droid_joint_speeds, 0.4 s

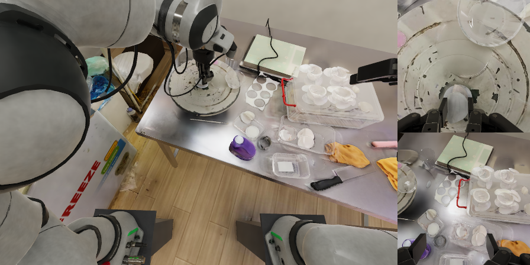R joints -6 -63 -7 -159 1 125 -11, 351 -363 391, 50 3 -87, 0 -100 -3, 85. L joints -33 21 7 -107 -1 128 42, 563 12 155, 2 1 -100, -93 -36 -2, 32. Camera 74 9 701, 42 2 -91, 3 -100 -1

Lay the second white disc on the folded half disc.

[0.57, 0.07, -0.64, -0.38, 0.11, 0.50, -0.92, 0.23, 0.00, 0.01, 0.00, 0.01, 0.00, 0.00, 0.00, 0.48]
